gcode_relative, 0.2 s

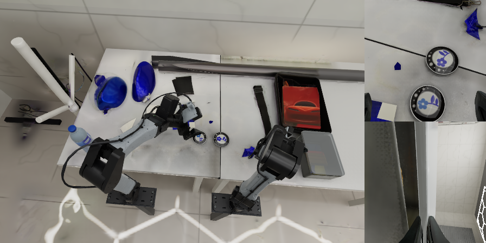R 236 -520 94, 1 -98 -18, -1 -18 98, 7. L 301 -32 155, 28 -77 -57, -94 -34 0, 93. Camera -137 0 931, 50 3 -87, 8 -100 0

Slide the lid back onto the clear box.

T1 G91 G1 X-4.1 Y-2.2 Z-4.8 A-0.1 B0.0 C-0.2 S0.5
